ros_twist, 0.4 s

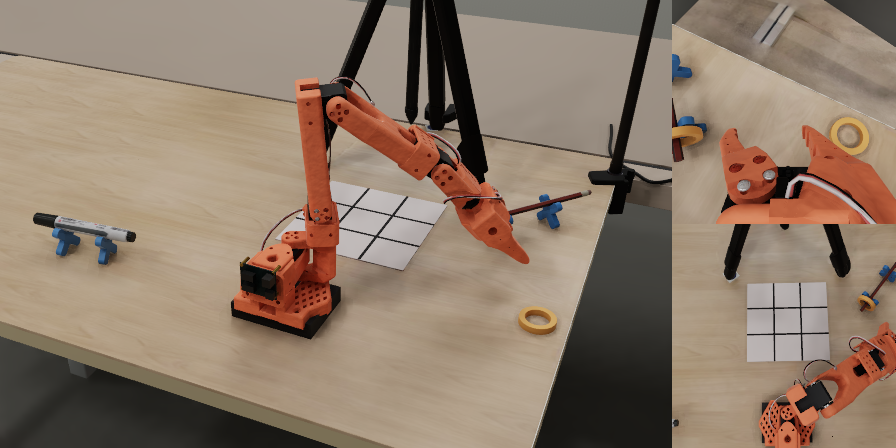R 136 -223 54, 33 -57 -75, -87 -49 -1, 53. Camera -677 -368 565, 78 36 -51, 42 -91 0

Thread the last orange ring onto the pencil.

twist: {linear: {x: -0.067, y: -0.048, z: -0.005}, angular: {x: 0.56, y: 0.28, z: -0.30}}
gripper: {position: 0.054}
